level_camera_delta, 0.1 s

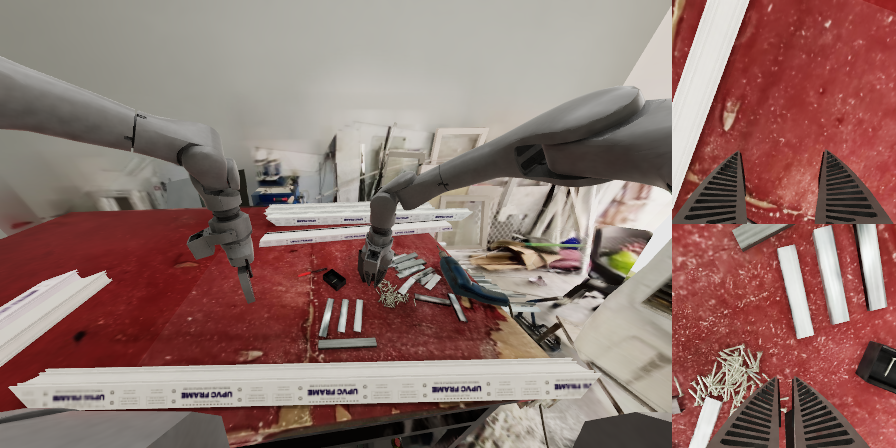R 134 535 499, 0 100 6, -91 -2 40, 14. L -262 443 402, 0 100 0, -41 0 91, 91. Base. Camera 595, 0 49 87, 100 0 0

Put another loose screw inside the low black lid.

R523502492499496500502 L500500500500500500501 B500500500
